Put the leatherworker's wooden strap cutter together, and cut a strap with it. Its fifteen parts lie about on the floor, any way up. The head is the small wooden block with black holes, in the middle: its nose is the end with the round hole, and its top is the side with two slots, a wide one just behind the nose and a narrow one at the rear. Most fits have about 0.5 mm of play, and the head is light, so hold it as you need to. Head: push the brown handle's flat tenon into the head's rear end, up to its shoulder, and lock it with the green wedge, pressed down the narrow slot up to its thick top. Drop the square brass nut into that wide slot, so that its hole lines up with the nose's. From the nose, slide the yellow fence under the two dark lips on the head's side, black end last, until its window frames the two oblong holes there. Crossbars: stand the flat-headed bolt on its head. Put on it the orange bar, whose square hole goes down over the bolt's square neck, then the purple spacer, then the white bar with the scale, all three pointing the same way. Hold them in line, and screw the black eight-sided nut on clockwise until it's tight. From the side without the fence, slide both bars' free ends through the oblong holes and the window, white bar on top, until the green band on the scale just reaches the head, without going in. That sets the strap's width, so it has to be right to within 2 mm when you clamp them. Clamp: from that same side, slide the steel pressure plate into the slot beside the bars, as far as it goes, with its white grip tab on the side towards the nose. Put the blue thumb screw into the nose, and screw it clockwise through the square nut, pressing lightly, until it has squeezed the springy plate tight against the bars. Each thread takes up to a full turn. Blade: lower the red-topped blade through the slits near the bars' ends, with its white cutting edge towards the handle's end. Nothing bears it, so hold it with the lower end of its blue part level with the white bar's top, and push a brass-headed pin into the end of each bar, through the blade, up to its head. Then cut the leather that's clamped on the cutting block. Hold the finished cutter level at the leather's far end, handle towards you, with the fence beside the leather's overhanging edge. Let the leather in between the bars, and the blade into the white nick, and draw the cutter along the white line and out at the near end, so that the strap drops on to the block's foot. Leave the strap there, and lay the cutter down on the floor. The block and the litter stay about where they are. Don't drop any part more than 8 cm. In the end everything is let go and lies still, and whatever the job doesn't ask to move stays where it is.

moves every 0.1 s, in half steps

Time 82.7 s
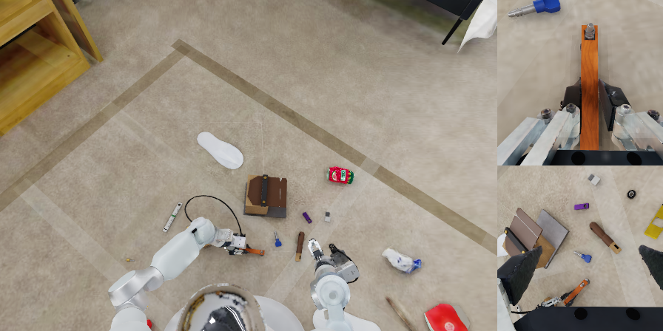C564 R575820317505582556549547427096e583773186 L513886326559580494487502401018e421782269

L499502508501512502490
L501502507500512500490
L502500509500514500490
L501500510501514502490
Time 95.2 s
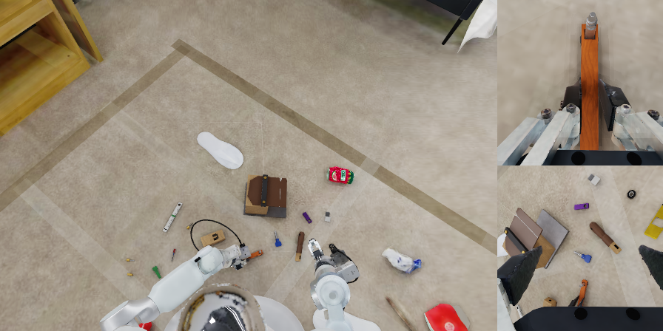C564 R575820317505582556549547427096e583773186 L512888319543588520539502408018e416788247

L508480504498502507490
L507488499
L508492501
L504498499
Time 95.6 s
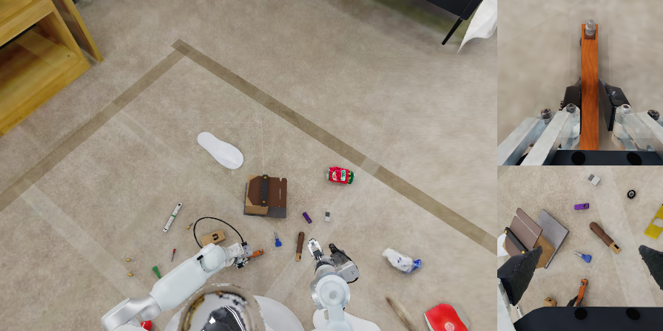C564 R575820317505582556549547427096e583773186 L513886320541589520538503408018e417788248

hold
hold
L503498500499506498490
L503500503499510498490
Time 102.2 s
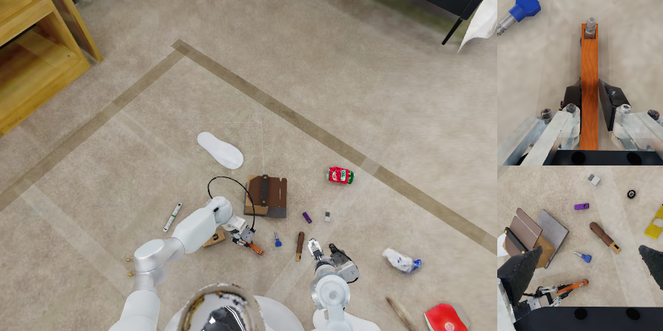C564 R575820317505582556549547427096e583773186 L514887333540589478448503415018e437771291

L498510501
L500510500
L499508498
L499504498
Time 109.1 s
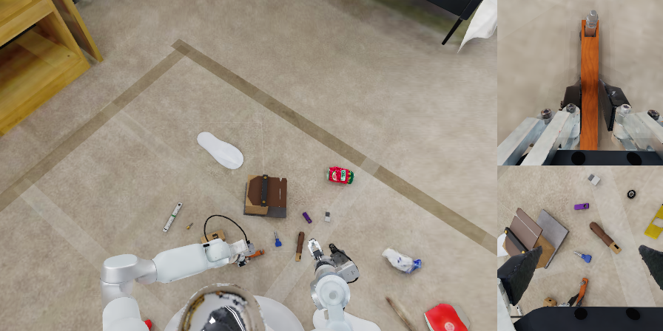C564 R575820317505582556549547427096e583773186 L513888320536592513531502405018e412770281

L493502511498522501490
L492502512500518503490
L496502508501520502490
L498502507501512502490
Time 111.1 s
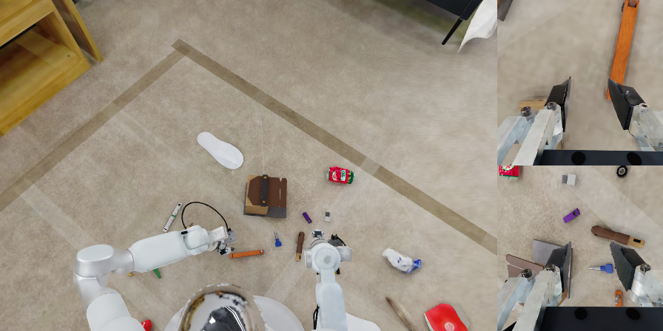C564 R577837332509590543501543410041e578787212 L492878331535592516536503407039e397756284

R498522520496512508500e514504532 L466496519500488497500
R504528523495520510500e518504540 L457494526502482496500
R506532529494522508500 L432498537502478499500
R501520520495512507500 L460498521500486497500e483484496
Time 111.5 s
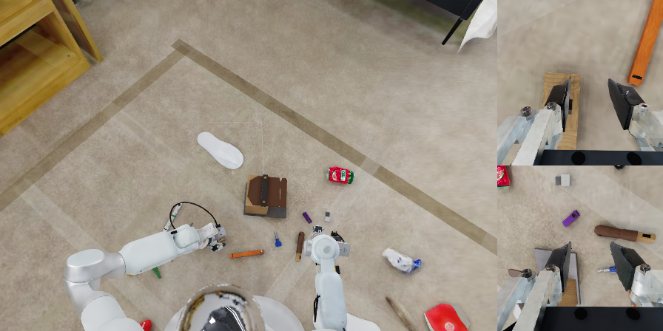C564 R578842336509592539488540409041e579788218 L483878335534592520545503411039e393755281

R498522520496512508500e512500529 L463496524502486499500e485484497
R501528523495520510500e515500537 L447498530502482499500
R508532528494522508500 L433498536502478499500
R503520519495512507500 L457500523502486499500
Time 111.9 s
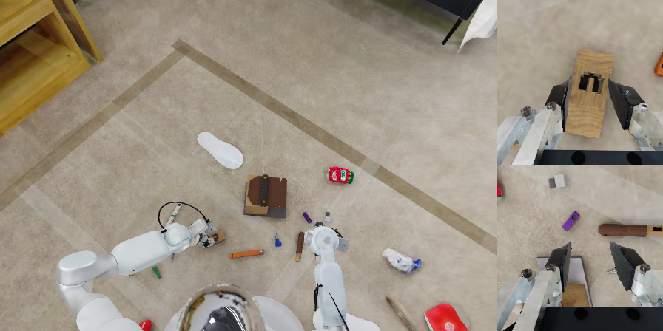C564 R578847341507593535474536410041e580789226 L472878340531592525557503418039e389753278

R500522518496512508500e509498529 L461498522502486499500
R502528524495520510500e510498536 L449498530502482496500
R508532528494522508500 L430498538503478497500
R503520519497512505500 L453500525502486499500
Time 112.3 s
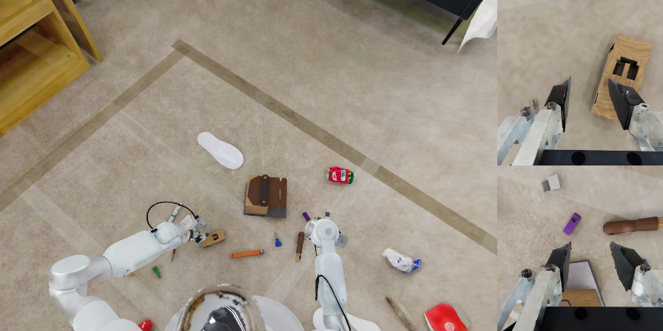C564 R579852346506595531461531413041e580790233 L462878345529591529566503425039e386752275

R499522517496512508500 L460498524502486499500
R501528523495520510500e494502536 L451498529500482497500
R502532530493524511500e492502546 L429498537502478499500
R501522520495512507500 L454498526502486499500
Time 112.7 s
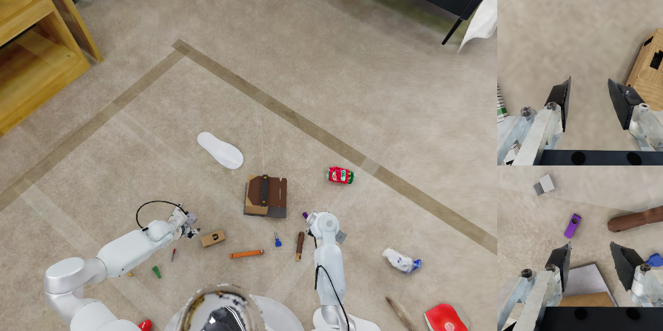C564 R579857350504596527449525418041e578790240 L452878350526591533574503433039e384751273

R501522520496514508500 L457498523502486499500
R501528523495520510500 L449498530502480499500
R501532528495522512500 L429500537503476500500
R498520520496514508500 L455498525502486499500
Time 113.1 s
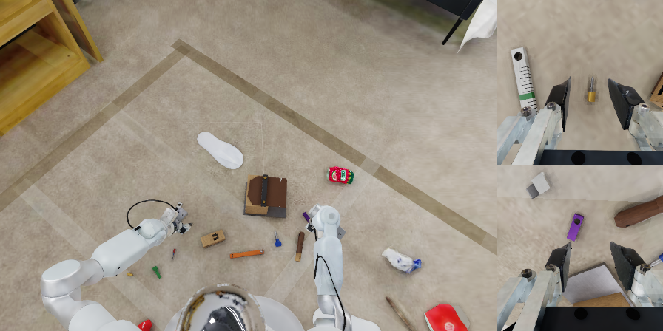C564 R580862354501597524438519424041e575790247 L442878355522590537582503443039e382751271

R501522517495514507500 L457498523502486499500
R501528523495518510500 L448498531503482497500
R501532528495522512500 L433498536503478497500
R500522518496516508500 L451498523502486499500
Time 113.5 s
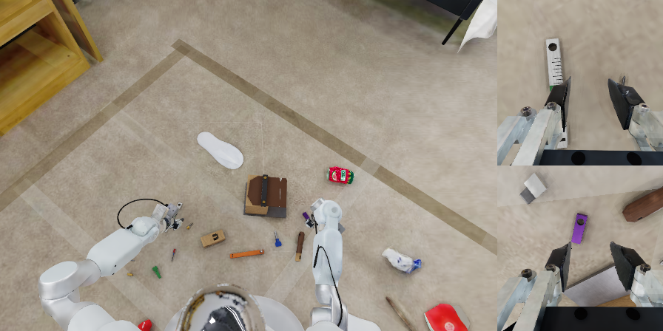C564 R581867358498598522429514431041e572790253 L433879360519590539588502452039e382751270

R499520517496514508500 L463498521502488499500
R498524520495516510500 L466498521502488499500
R500524521495518510500 L466498521502488499500
R497520518495514507500 L473498518502490499500
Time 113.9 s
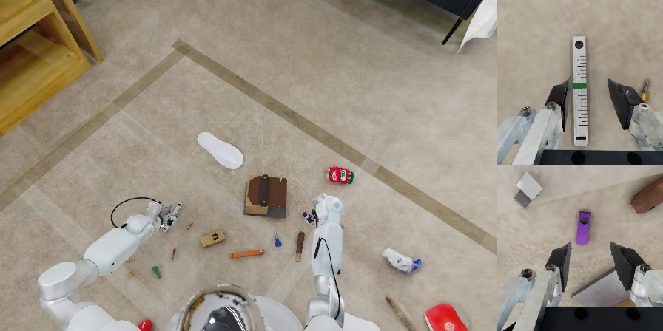C564 R581871362495598519421508439041e569789259 L426879363516590541591502459039e381751269

R498514513498510504500 L482498513502494499500
R496512511498508504500 L494496508
R498514510497508505500 L502496506
R499512511497508505500 L504496505
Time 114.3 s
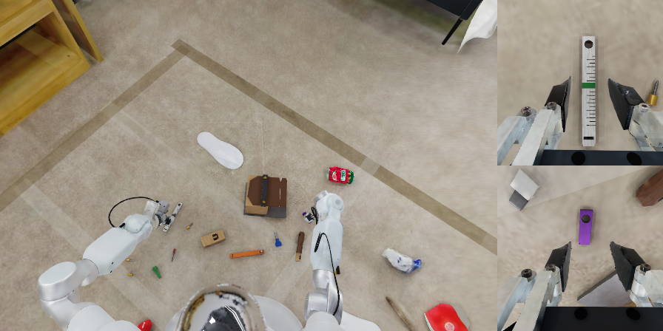C564 R581874365493598518417504444041e568787264 L423879364515590542592502461039e382751269

R499512511498508504500 L504496505
R498512510498508504500 L505496503
R496512508498508504500 L505496503
R497506505500506503500 L504498502
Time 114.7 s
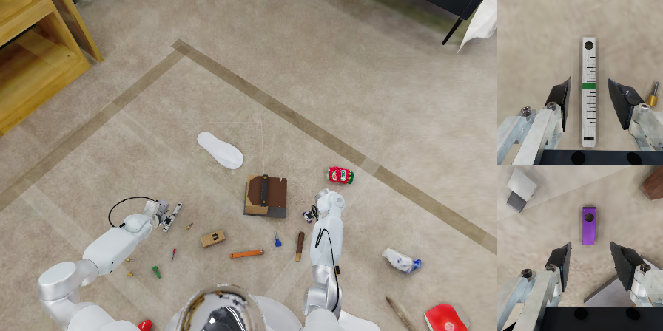C564 R582876366492598517414502448041e567786267 L423879365515589542592502462039e382751269

R497502503 L504498502
hold
hold
hold
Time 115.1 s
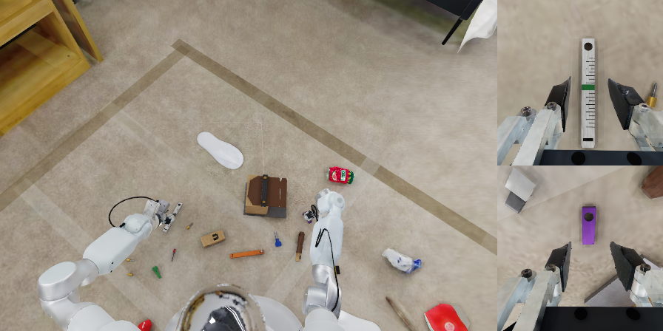C564 R581876367491598517414501449041e566786268 L423878365516589542592502462039e382751269

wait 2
R495526504
R494550508
R488554502497498503500
R492544499
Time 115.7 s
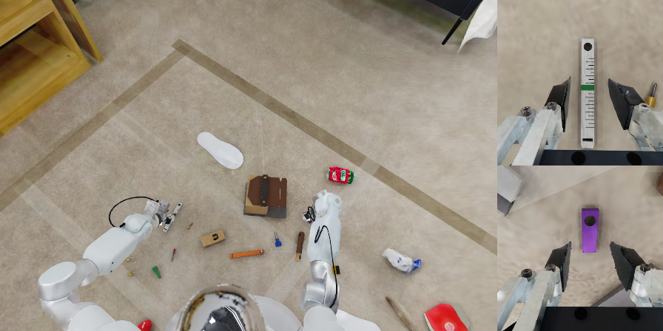C564 R580884368491598517414501449041e565785271 L424878365516589542592502462039e382751269

R497528500
R496520498
R497510500500500500460
R498502501500500500460
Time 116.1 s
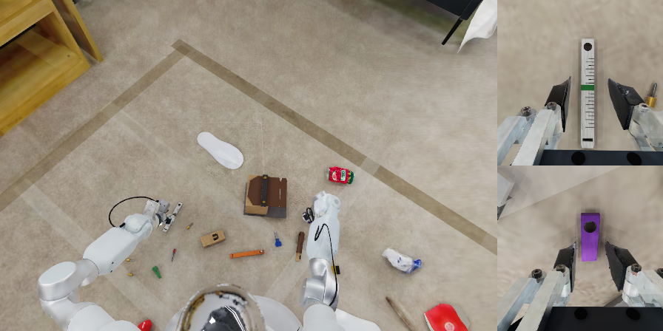C564 R580888368491598517414501449023e564784273 L424878365516589542592502462039e382751269

R498500501501500502471
R500500500501500502484
R502500499500500500484
R502500499500498500484
R500472500
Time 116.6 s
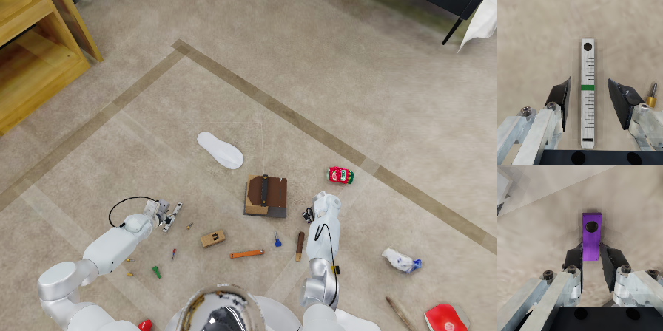C564 R579887368490598517414500449017e565785272 L424878365516589542592502462039e382751269

R499446498
R482436491503486497490
R461442476503474497490
R445468463502468499490
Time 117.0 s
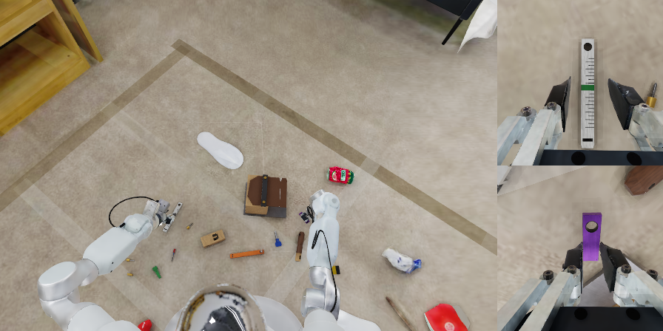C564 R573876364488598516421500439017e566787266 L424878365516589542592502462039e382751269

R443486464502464499490
R460496471499476498490
R460496471499476498490
R449492467502468499490
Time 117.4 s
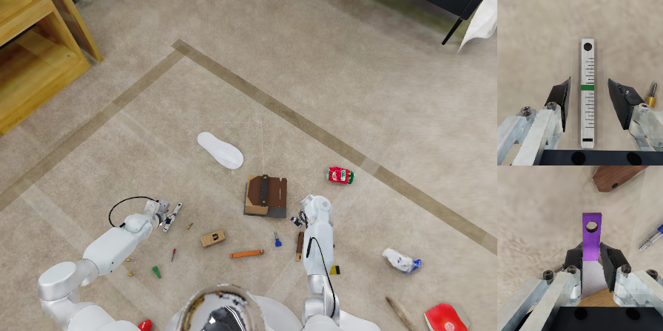C564 R563875358485598513435500424017e567789260 L424878365516589542592502462039e382751269

R458496472502476499490
R457496471500476500490e529500475
R446494464500470500490e536498477
R464496470500474497490
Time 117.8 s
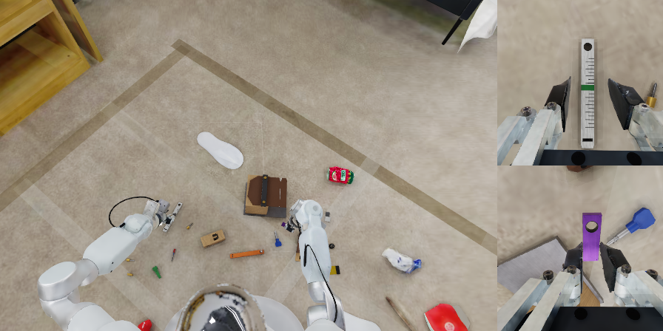C564 R553874352483598511450501413017e570790255 L424878365516589542592502462039e382751269

R460498468499474498490
R449494465500470500490
R457496471500476500490e532494491
R457496471500476500490e539490496
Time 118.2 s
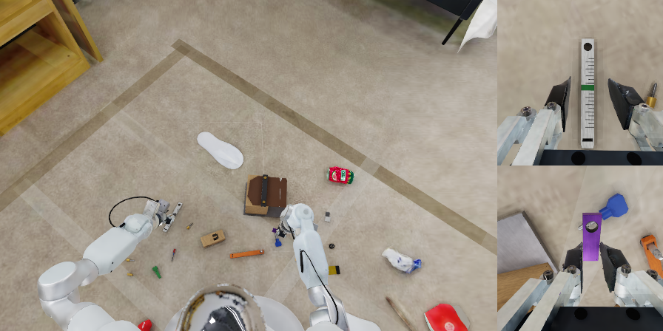C564 R543873345481598507466500406017e573790252 L424878365516589542592502462039e382751269

R459494467502468496490
R458494472502474499490
R456496469500474500490
R449496465499470498490e529488509
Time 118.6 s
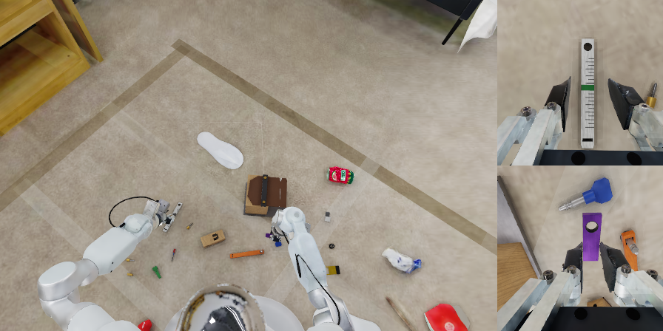C564 R533872339480598504485501401017e576789251 L424878365516589542592502462039e382751269

R457496471500476500490e536486514
R471496478500478497490
R472496479500480497490
R463496479500480500490
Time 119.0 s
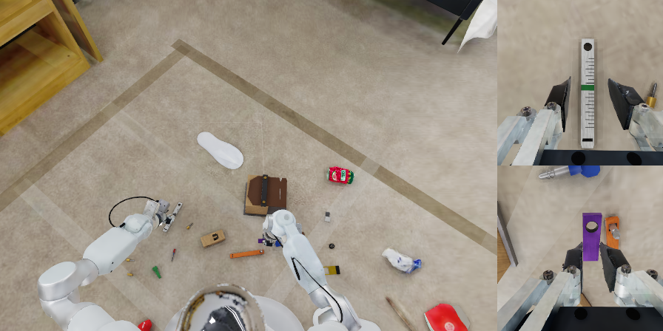C564 R527872334481598501499500400017e580788253 L424878365516589542592502462039e382751269

R469496482501484502490e523488517
R480496488500490500490e528484521
R498502494500490497490
R493506495502492499490
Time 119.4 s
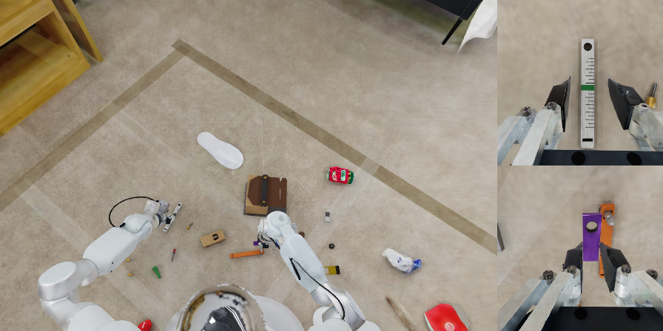C564 R522871332480598499508501400017e583786256 L424878365516589542592502462039e382751269

R491510492500494500490
R489510491500494500490e514490517
R489510491500494500490e517486520
R499510493500492497490
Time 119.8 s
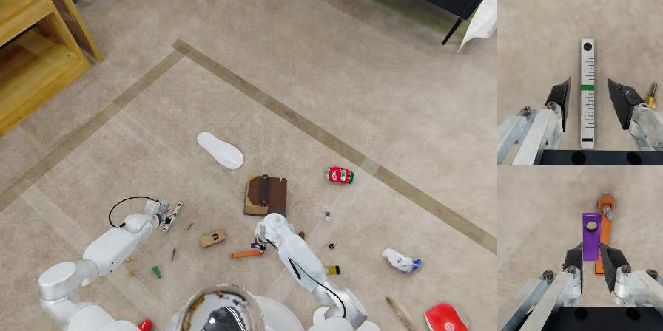C564 R519873330480598499512501401017e585784258 L424878365516589542592502462039e382751269

R499508496
R499504498
Re505494509
Re506494508
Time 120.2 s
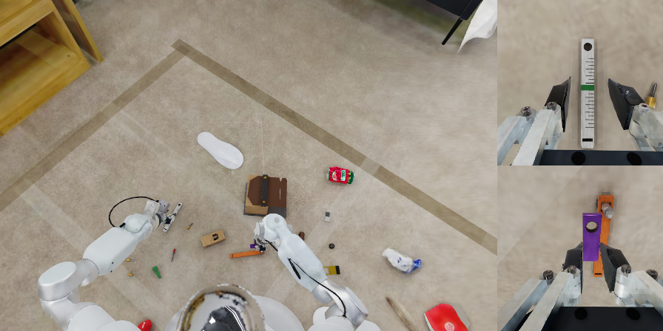C564 R519874329480598498514501401017e585784259 L424878365516589542592502462039e382751269

R506500500
hold
hold
hold
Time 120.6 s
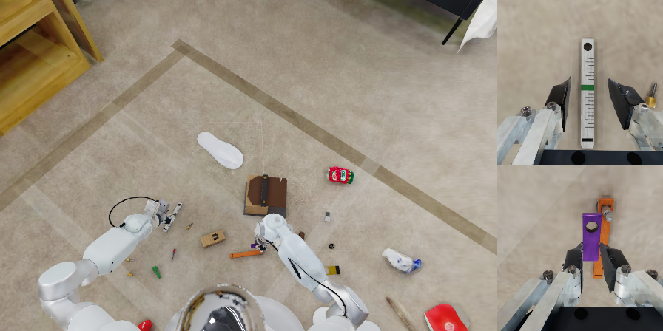C564 R519874329481598498514501401017e586784259 L424878365516589542592502462039e382751269

hold
hold
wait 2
R501502489
R504504480
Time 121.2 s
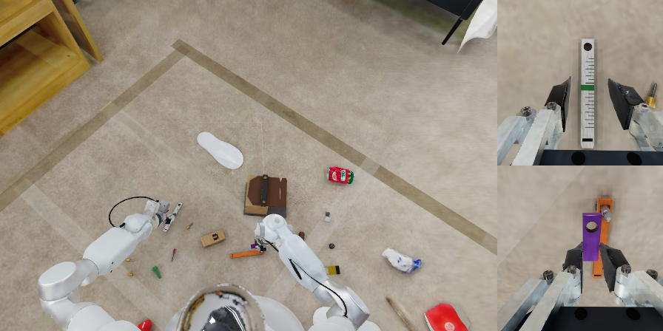C564 R519874329480598499514501401017e586784259 L424878365516589542592502462039e382751269

R505506475
R504504480
R504506486e519492497
R504510489e518490500
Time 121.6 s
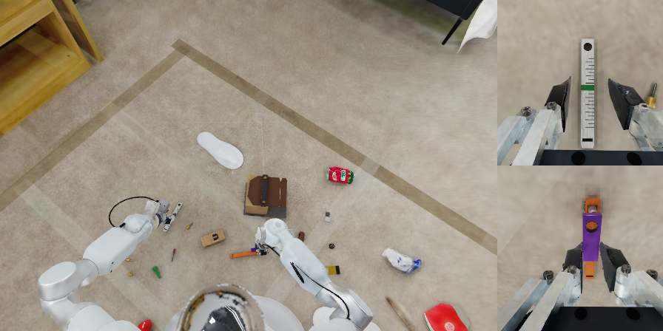C564 R520875325480598498513501401017e588783256 L424878365516589542592502462039e382751269

R508510494
R502510496
R502514499
R500512497
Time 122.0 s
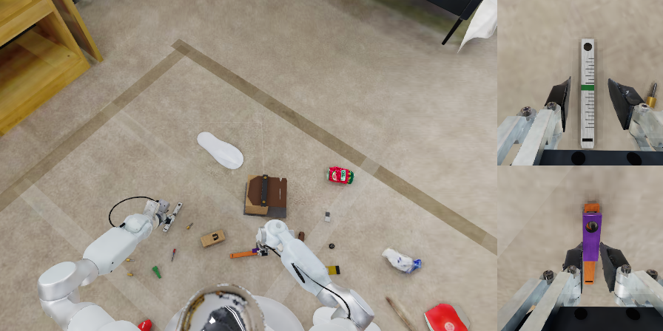C564 R521877325481598499513501401017e589783257 L424878365516589542592502462039e382751269

R496506495
R496502495
R496502495
R497502497
R497502497
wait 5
R497500500501500502490
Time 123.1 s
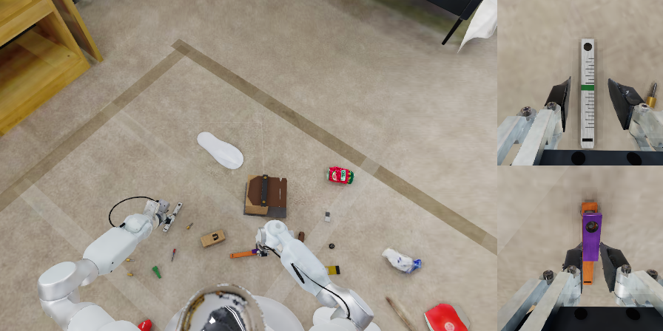C564 R521877324480598498514501401017e589783256 L424878365516589542592502462039e382751269

hold
hold
hold
hold
R501500502
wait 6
R500504500
R500508500
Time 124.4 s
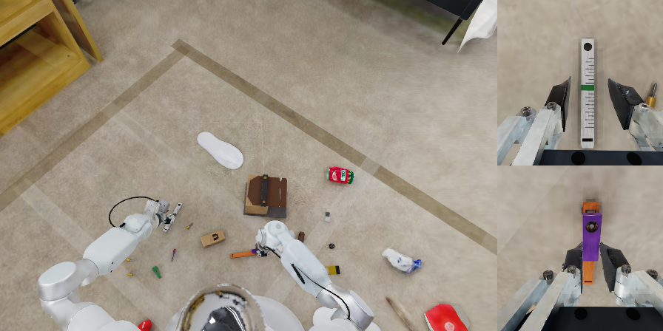C564 R521878325480598499514502401017e589783256 L424878365516589542592502462039e382751269

R500510500
R499510498
R496510498
R496510498
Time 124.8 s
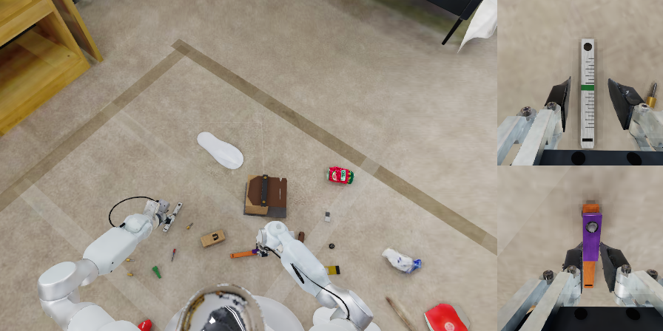C564 R521880325480598499514502401017e589783256 L424878365516589542592502462039e382751269

R496506498e504496507
R497504497e504496507
hold
hold
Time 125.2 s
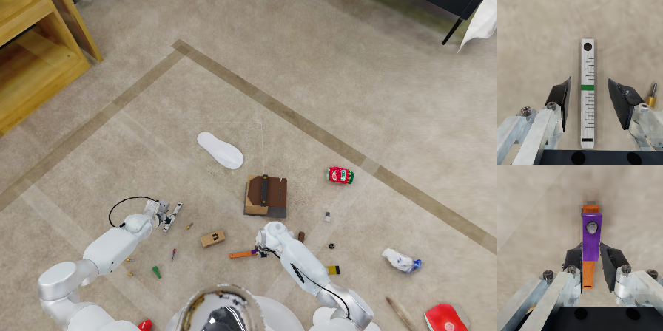C564 R520880324479598499514502401017e589783257 L424878365516589542592502462039e382751269

hold
hold
R501508502
R501512502
R497512500
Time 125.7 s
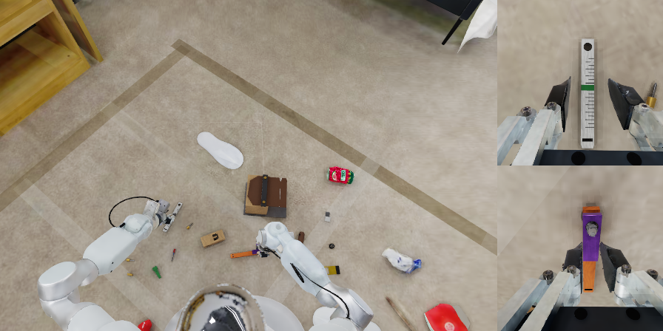C564 R521882325480598499513502401017e589783257 L424878365516589542592502462039e382751269

R494512500
R493512498
R496512498
R496510498
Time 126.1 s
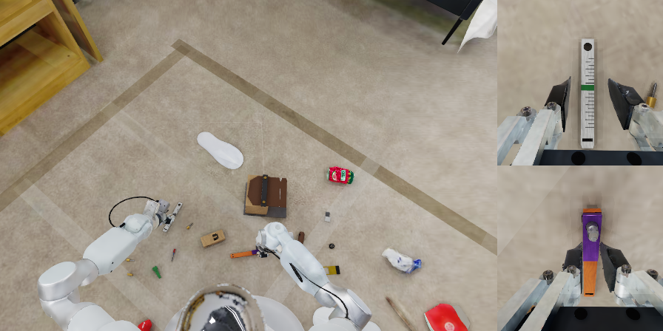C564 R521884325480598499513502401017e588783257 L424878365516589542592502462039e382751269

R495506497
R495502497
R495502497
R495502497
R495502497
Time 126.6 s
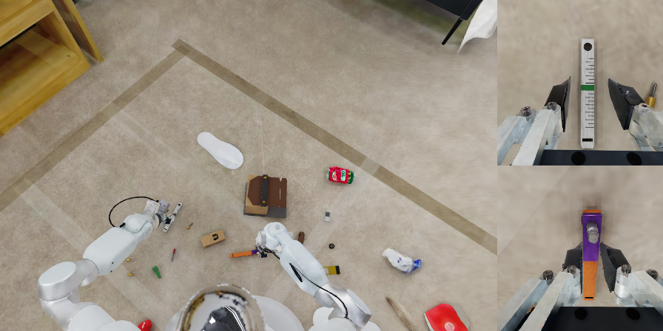C564 R521884325480598499513502401017e587783257 L424878365516589542592502462039e382751269

R497502497
hold
hold
hold
R499502498499500498515 L501520502
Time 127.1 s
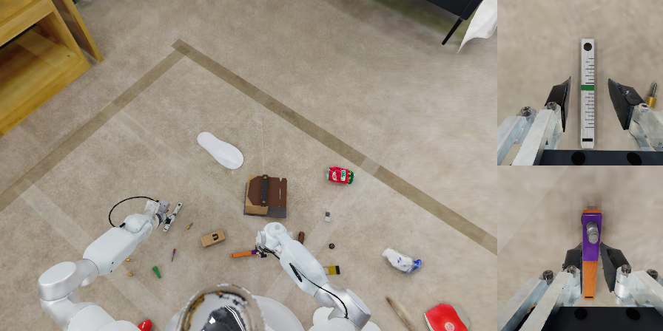C564 R520884325480598499514502401018e587783257 L424879365516589542592502462039e382751270

R500502497499500498515 L503540503
R504470499500500500513 L500546500
R507436505500500500505 L492538499
R503448510 L491520502
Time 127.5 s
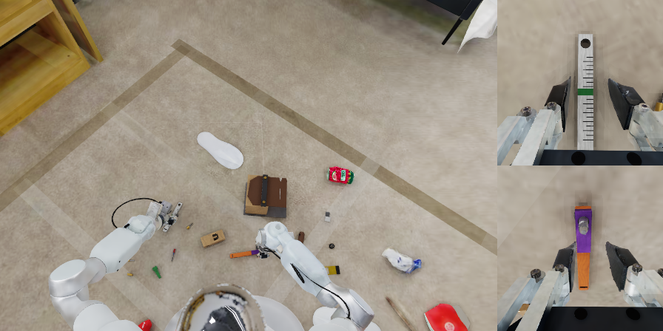C564 R521880323480598497514500401031e589783257 L425885366516589542592501461039e386755272

R514458514503488500511 L493520501
R531456508502476499511 L497524503
R544468515503466497508 L496518498500500500461
R546486514503462497500e540464532 L493508498500500500461
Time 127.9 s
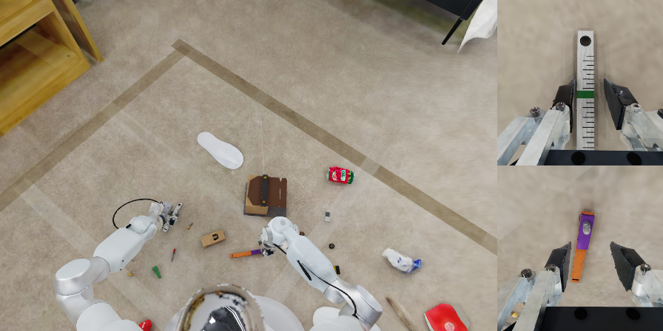C564 R525873324481598495530501404041e595779259 L426888367517589543592501461030e388757273

R549498508502464496500e537464531 L493478498498500501471
R554500512503462495500 L495452497498500501484
R546500511503466497500 L522440495502508499484
R543500511503470497500 L550448484502516499484
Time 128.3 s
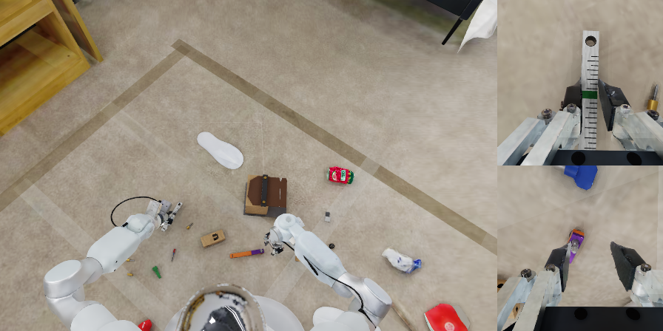C564 R534873324484598491557501418041e601772264 L427881365518589541591501458017e384753271

R535500510502476496500 L553464479500516500490e486490486
R532498510502478496500e520474520 L555482475500516500490e494500490
R531498508503476497500e521472522 L559492471500518500490
R537498510503476497500 L567498464500522500490
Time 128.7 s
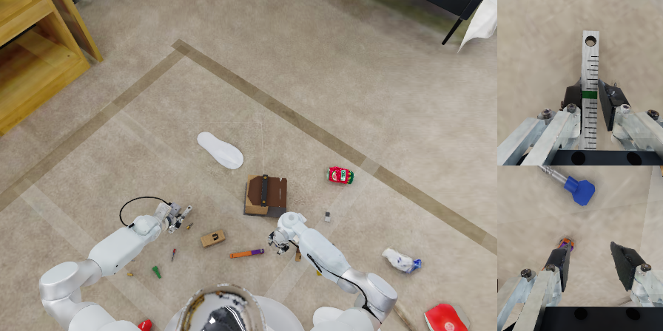C564 R540874325487599489570502429041e604768267 L438877360522589539585502447017e382752270

R525498508502486499500 L543498479499514498490
R523498509502486499500 L543496482499514498490
R528498508503478497500 L552494477501518502490
R535498510503476497500 L569496467500522500490
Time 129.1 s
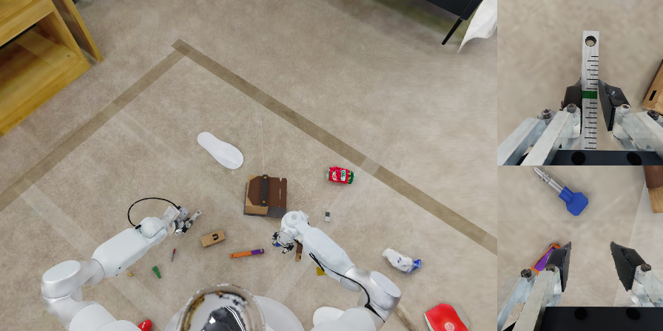C564 R544874325489599489578502438041e606766268 L446876356526589536579502439017e383752271

R522498507502486499500 L546498480499514498490
R523498509503486497500e512480514 L540496482500514500490
R525498508503478497500e514476517 L550496476501520502490
R536496509503474497500 L572496468500524500490
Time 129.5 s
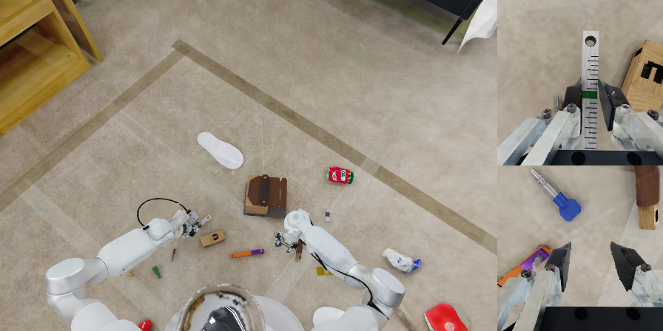C564 R548874325491599488586502449041e608763270 L457876351531589533570502429017e384752273

R535498510502474499500 L572496468500522500490
R536498509503476497500 L568496469500522500490
R533498508503476497500 L568496466499522498490
R521496506502486499500e511474517 L540496482500514500490
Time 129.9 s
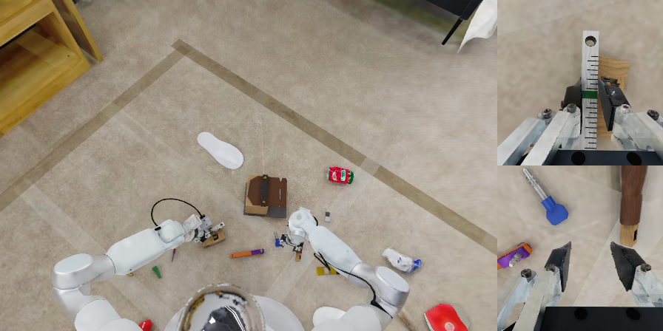C564 R555874325494599488594502467041e610760271 L472875344536589527557501418017e388753277

R521496509502486499500e512470521 L540498482500514500490
R530496511503478497500 L550498476500518500490
R536498509503474497500 L569496467500522500490
R521498506502486499500 L541496481500514500490
